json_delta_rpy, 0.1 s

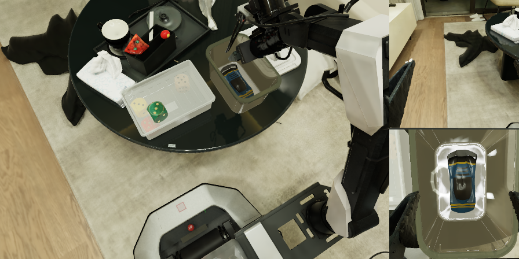R 478 -366 201, 50 -1 -86, -3 -100 0, 87. L 123 328 265, 100 1 -2, 1 -100 -3, 101. Camera 162 -23 742, 32 -18 -93, -49 -87 0

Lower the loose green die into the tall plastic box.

{"right": {"position": {"x": 5.6, "y": 40.5, "z": -4.7}, "rotation": {"roll": 0.0, "pitch": 0.0, "yaw": 0.7}, "grip": 0.87}}
